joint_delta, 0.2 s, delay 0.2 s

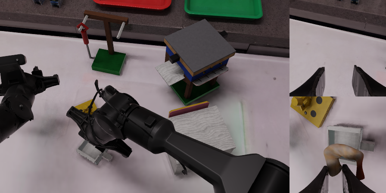R joints 59 123 -103 3 52 84, 254 165 113, 15 36 -92, -38 -84 -39, 17. L joints 2 87 -38 -42 -19 31, 392 353 156, 82 27 -50, 31 -95 0, 34. Camera 2 15 752, 51 6 -86, 11 -99 0

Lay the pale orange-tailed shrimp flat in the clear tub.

R513554466485463532483
